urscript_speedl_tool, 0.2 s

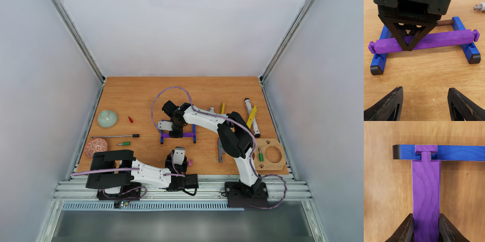R -49 806 385, -26 97 -1, -4 0 100, 22. L -24 784 272, 3 43 90, 99 7 -7, 46. Camera 858, 0 86 51, 100 0 0

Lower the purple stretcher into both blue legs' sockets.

speedl(in_tool([-0.009, 0.002, 0.024, 0.00, 0.00, 0.00]), a=5) # right
rq_move(255) # right
speedl(in_tool([0.000, 0.000, 0.000, 0.00, 0.00, 0.00]), a=5) # left
rq_move(128) # left
